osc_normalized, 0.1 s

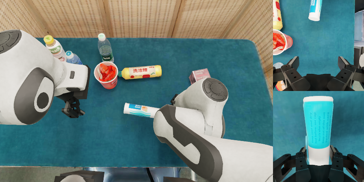R 335 -139 128, 3 18 -98, -99 11 -1, 44. L 331 185 273, 0 -17 -99, -100 -5 1, 85. Camera 147 -15 861, 36 3 -93, 7 -100 0

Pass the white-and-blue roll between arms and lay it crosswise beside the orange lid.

[0.009, 0.084, 0.033, 0.000, 0.003, 0.035, 0.89, 0.007, -0.061, -0.030, -0.042, 0.001, 0.006, -1.00]
